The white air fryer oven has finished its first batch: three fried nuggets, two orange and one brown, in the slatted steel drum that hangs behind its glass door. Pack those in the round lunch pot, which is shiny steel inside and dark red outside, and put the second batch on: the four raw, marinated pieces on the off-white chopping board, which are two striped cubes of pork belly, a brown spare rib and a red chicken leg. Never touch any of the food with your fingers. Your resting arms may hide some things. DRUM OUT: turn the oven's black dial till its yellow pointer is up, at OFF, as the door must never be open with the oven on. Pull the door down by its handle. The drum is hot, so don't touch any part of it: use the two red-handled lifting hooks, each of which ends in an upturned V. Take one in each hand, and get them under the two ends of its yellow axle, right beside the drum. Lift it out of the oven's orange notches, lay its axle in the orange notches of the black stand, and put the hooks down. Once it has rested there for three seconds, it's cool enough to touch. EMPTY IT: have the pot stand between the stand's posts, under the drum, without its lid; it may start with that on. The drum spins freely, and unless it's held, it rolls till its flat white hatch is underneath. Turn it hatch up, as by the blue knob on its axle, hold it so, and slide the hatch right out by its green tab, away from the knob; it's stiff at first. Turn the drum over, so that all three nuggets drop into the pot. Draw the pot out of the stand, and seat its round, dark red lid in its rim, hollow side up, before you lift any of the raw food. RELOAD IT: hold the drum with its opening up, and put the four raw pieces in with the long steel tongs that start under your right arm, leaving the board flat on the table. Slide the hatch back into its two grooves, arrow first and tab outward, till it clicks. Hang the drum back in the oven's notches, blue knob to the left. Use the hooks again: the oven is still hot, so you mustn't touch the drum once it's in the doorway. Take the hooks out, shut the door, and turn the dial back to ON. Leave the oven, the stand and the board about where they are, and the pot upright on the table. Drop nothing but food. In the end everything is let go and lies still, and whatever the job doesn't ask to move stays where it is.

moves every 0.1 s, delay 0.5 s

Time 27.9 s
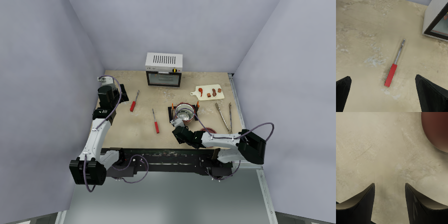C562 R524735334470574559582489556041 L431682381491539592598490514088

R450473518515518515500
R455474517514517514500
R462474515513515513500
R474479517511512511500
R482483519509510509500
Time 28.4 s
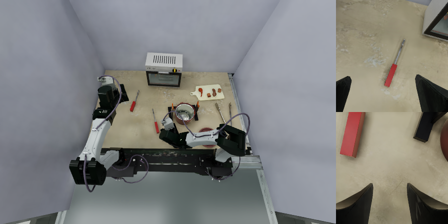C562 R506734338473563572590490542046 L431682381491539592598490514088

R486485520508509508500
R486484520507508508500
R485483520507507508500
R486482520507507508500
R486483519507507507500
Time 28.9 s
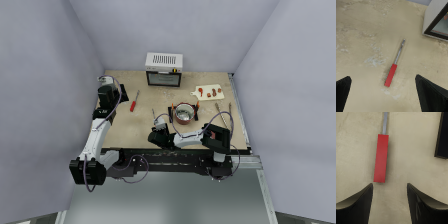C562 R492732341477554581595494531046 L431682381491539592598490514088

R487483519507506506500
R489483517507506506500
R491482515507505506500
R492481512507505505500
R492481511506505505500
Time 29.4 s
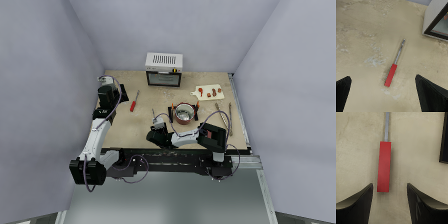C562 R490734344478553582596495529046 L431682381491539592598490514088

R493482511506505504500
R493482510506505504500
R494482510506505504500
R494482510506505504500
R494482510506505504500
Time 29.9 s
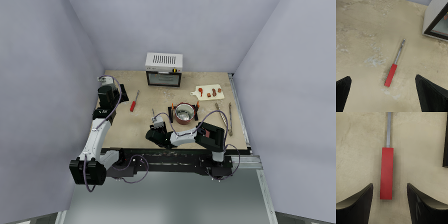C562 R489734346478552583596497528046 L431682381491539592598490514088

R494482510506505504500
R494482510506505504500
R494482510506505504500
R495484509505504503500
R498490506504503502500
R500496504
R501498502
R500499502
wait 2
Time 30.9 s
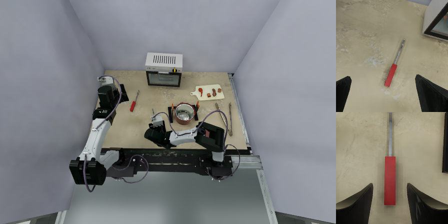C562 R487730348479548585597498525046 L431682381491539592598490514088

R500508503
R499515505
R499516505
R501517505
R501515504
R501514504
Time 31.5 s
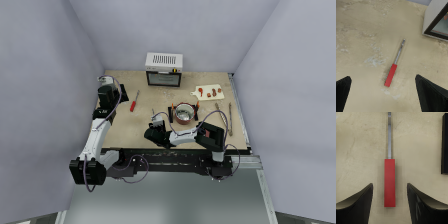C562 R487730349479546586597499524046 L431682381491539592598490514088

R503513502
R504513501
R504513500
R504516500
R505518500
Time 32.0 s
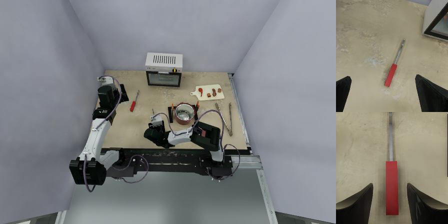C562 R485734351480545587597499523046 L431682381491539592598490514088

R506516500498499498500
R506512499
R506510498
R505509497498498498500
R506509496498498498500
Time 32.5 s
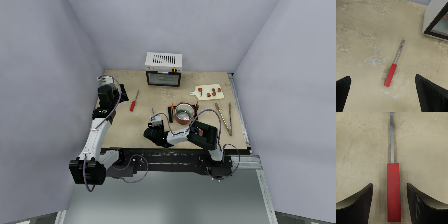C562 R485737352480545587597500523046 L431682381491539592598490514088

R506510496498498497500
R506510496498498497500
R506510496498498497500
R507510496498498497500
R506510496498498498500
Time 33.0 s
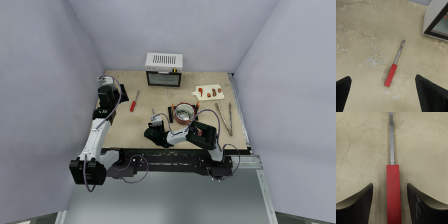C562 R484738353480544587598501522046 L431682381491539592598490514088

R506510496498498498500
R507510496498498497500
R507511496498498497500
R507511495498498497500
R507511496498498497500
R508511496497498497500
R508511495497498497500
R508511495497498497500
R508511495497498497500
R508511495497498497500
R508511495497498497500
R506509496498498497500
R502505497
R499502498
R499501499
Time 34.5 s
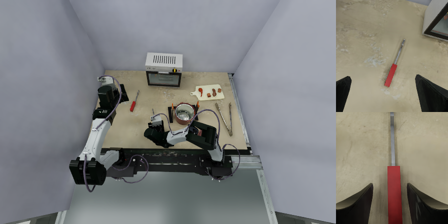C562 R484738353480544588597501522046 L431682381491539592598490514088

R499501499
R499501499499499500460
R499501499499499500460
R499501499499500500466
R500501499499500500482
R500501499499500500482
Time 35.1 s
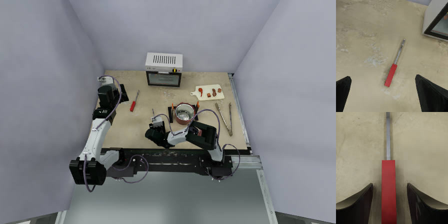C562 R486740352480546587597499523046 L431682381491539592598490514088

R500501499500500500482
R500487499 L511501508499499493495
R500473499 L522503515498498485495
R504459500 L530503522497498480492
R506446502 L533497525498497477495
R502446503500500503490 L524490519500496481500
R505444506501501504490 L523489517501496481495
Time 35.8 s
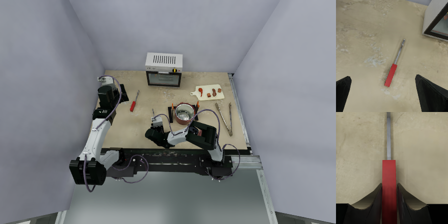C562 R486740352480546587597499523018 L431682381491539592598489515088

R510446507500501503490 L523490516500496481495
R514447507 L525492518500497481500
R516442508501501503490 L527493519499497481495
R516440508501501503490 L527493519499497480495
R515443507 L527491519500498480500
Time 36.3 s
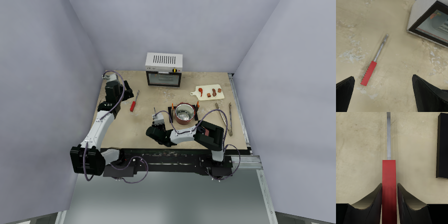C562 R490731352481548586597497523018 L441686387497546589594472518079

R516442507 L528490520500498480495
R517441507 L529490520501498480495
R517443507500500502490 L529488521501498480500
R518441507 L529487521502498480495
R518442506 L529486522502498479495
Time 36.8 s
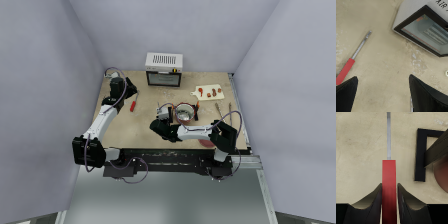C562 R497717355483548586598497521018 L449687393502550587586455524070

R520445505501500502490 L529486522502498480500
R524446505 L530487522501498480495
R528448507500500502490 L531487522501498479495
R529451507 L529486521501498480500
R534459509500501502490 L530486521502499479495
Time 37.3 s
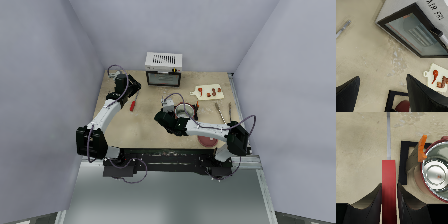C562 R504701358485549586598497519018 L458689399509553584574440530063

R537468509 L530486522502499479495
R538475509 L530486522502499480500
R539486509500500502490 L531486522501499480495
R539498507 L531485522501498479495
R536507507 L530484521502498479500
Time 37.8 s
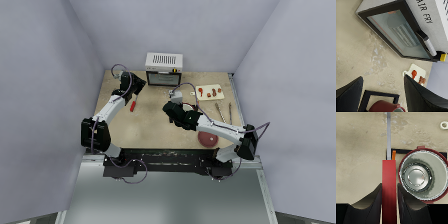C562 R515688361487550585599497517018 L467690405517553583559427535056

R534508509500498501490 L530485521502498479495
R531503512502498503490 L530485521501499479495
R527499513503497505490 L529484521501499480500
R514493510505496505490 L531484523501499478495
R500488506505495505490 L532485522501498478495
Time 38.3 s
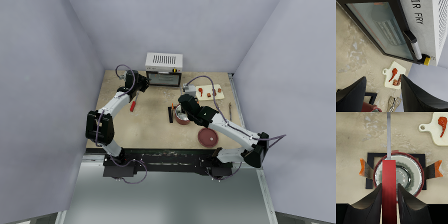C562 R532684365491552585599497512018 L476691412525551582541418539048

R490484505506495505490 L530485520501499480500
R488484504506496505490 L525487519502499484500
R490484504506497505490 L519486518503500488500
R490485504506497505490 L515486518504500492500
R490485503506497505490 L513487515504501494500
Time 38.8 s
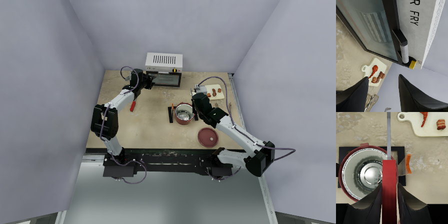C562 R548691368496557582599495509018 L485691418532548582521412543040

R491485503505498505490 L512488513504501495500
R491486503505498505490 L512490511503501495500
R491486503505498505490 L512490511503501496500
R491486503505498505490 L512491511503501496500
R491486503505498505490 L511490509503502497500
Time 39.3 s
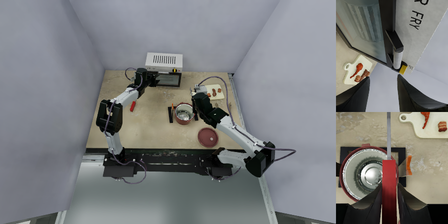C562 R548691369494556582599495511018 L492692424536545582508411545038

R492486503505498505490 L508489507503501497500
R492486502505498505490 L507488505503501497500
R494488502504498504490 L506488504503501498500
R496490501503499503490 L506488503503502498500
R496492501503499502490 L506488503503502498500
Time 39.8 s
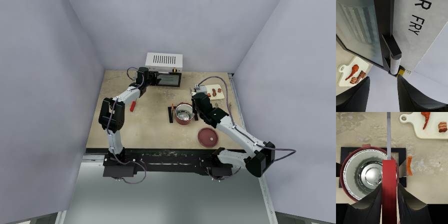C562 R547691369493556583599495511018 L494693427537544582505411545038

R497492501503499502490 L506489503503502498500
R497492501503499502490 L506489503503502498500
R498492501503500502490 L506489503503501498500
R498493501 L506489503503501498500
R498493501 L506489504503501498500
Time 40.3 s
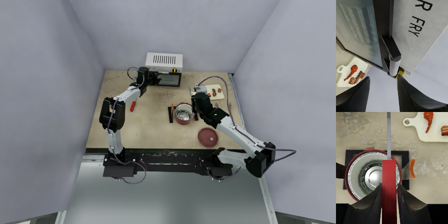C562 R546689369491554584599498512018 L494693428537544582505411546038

R498493501 L506489503503501498500
R498493501 L506489504503501498500
R498493501 L506489504503501498500
R499493501 L506489504503501498500
R499493501 L506489503503501498500
R499493501 L506489503503501498500
R499494501 L505490503503501499500
R499495501 L504492503503501499500
R499495501 L504492503503501499500
R499495501 L504493502
R499495501 L503494502
R499495501 L503494502
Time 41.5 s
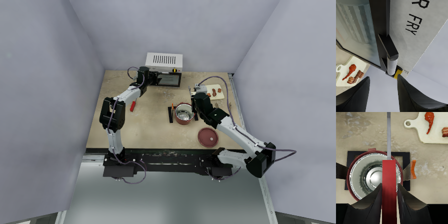C562 R545689369490553584599498512018 L495692428537543582504411545038

R500495501 L503495502
R500496501 L503495502
R501496501 L503495502
R501496501 L503495502
R501496501 L503495502
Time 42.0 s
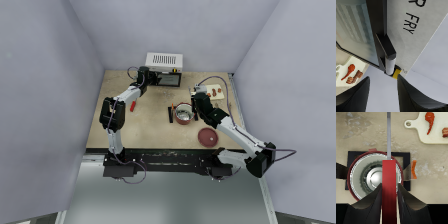C562 R545689369490553584599498513018 L495691428538542583504410544038

R500496501 L503495502
R500497501 L503495501
R501497501 L503496501
R501497501 L503497500
R501497501 L502498500
R501498501 L502499500
R501498501
R501498501
R501498500
R501498500
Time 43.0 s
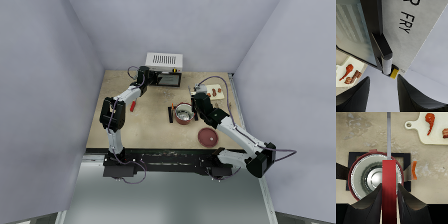C562 R545688369490552585599499513018 L495690429538541583503410543038

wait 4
L502502505
L505503509
L505504510
L505505509
L503505507
L503504507
L501503504
L502505504
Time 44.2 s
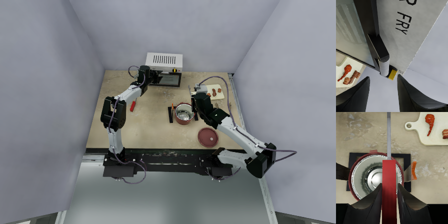C562 R545688369489552585599499513018 L497690431539540583503409542038

L502505505
L502505507
L501506504
L499505501
L498505499
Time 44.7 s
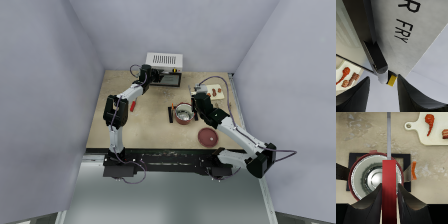C562 R545687369490552585599499513018 L499691434539539583503409542038

L498504499
L498504499
L498504499
L498504499
L498504499
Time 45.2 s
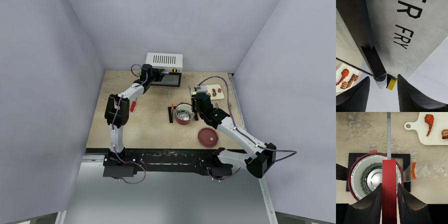C562 R545687369490552585599499512018 L500692436539539583503409541038

L498504499
L498504499
L498504499
L499503499
L499502499
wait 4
L499500500500500500462
L499500500500500500462
L499500500500500500477
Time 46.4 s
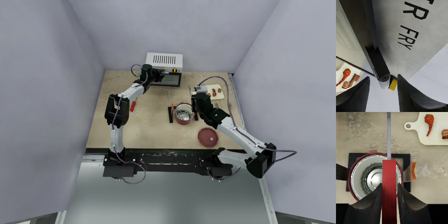C562 R545687369490552585599499512018 L500693435539540583503410543038

L499501500500500500487
L499501500500500500487
L499501500500500500487
L499502492499500500490
L498504484498500500490
L498509470496500501490
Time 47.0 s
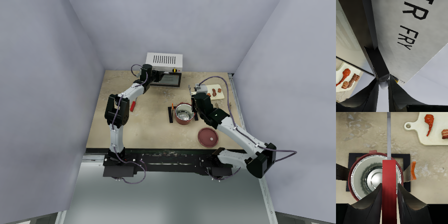C562 R545687369490552585599499512018 L500693435539540583503410543014

L497514457493500501490
L496521449491500501490
L496525449490500501490
L497521463493500501490
L497524466493500501490
L497527465493500501490
L497525469493500501490
L497532467492500501490
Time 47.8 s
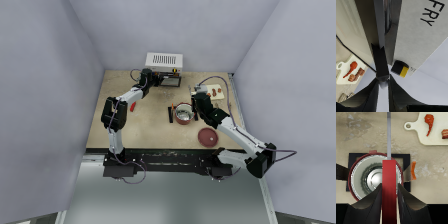C562 R545687369490552585599499512018 L499695425539543581503411546014

L497535468492500501490
L497532472493500501490
L497538471492500501490
L497541473492500501490
L497537477493500501490
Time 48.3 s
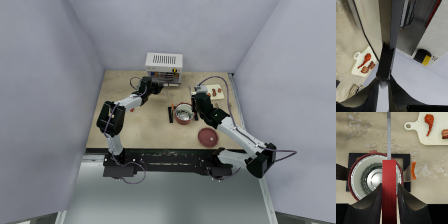C562 R545687369490552585599499512018 L498702414539548578504414551014

L497544477491500501490
L497546479492500501490
L498540484494500501490
L498544485493500501490
L498540489494500501490
